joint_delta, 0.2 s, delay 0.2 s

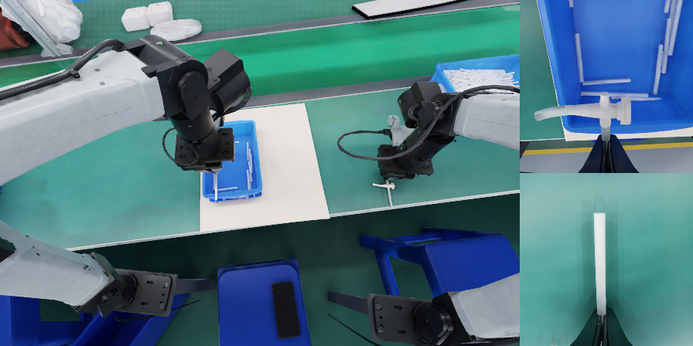R joints 7 105 63 -48 0 7, 309 -274 13, 0 0 -100, -1 -100 0, 3. L joints -36 99 82 -74 0 -46, 250 128 122, -2 1 -100, 17 -99 -1, 3. Camera 49 -4 556, 41 8 -91, 9 -100 -5

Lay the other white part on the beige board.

R500505501494500500497 L437600629469498420497
